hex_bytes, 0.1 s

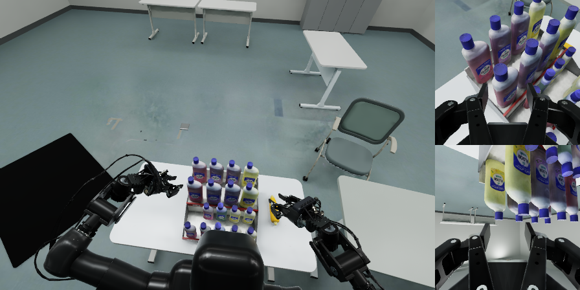R 284 830 399, -41 50 76, -88 0 -47, 53. L -164 814 467, 60 64 48, 62 0 -78, 54. Camera 1223, 2 76 65, 100 -3 0

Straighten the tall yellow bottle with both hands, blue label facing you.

done
